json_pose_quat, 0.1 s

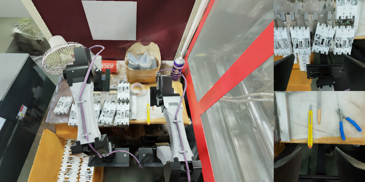R 260 -127 191, 54 2 -84, 2 -100 -1, 58. L 269 180 308, 44 -2 -90, -1 -100 2, 87. Camera -81 9 921, 49 -2 -87, 0 -100 2
{"right": {"position": [0.260, -0.127, 0.191], "rotation": [0.007, -0.959, -0.010, -0.281], "gripper": 0.058}, "left": {"position": [0.269, 0.180, 0.308], "rotation": [0.011, 0.974, -0.004, 0.228], "gripper": 0.087}}

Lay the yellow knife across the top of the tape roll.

{"right": {"position": [0.252, -0.116, 0.167], "rotation": [-0.001, -0.955, 0.005, -0.295], "gripper": 0.057}}
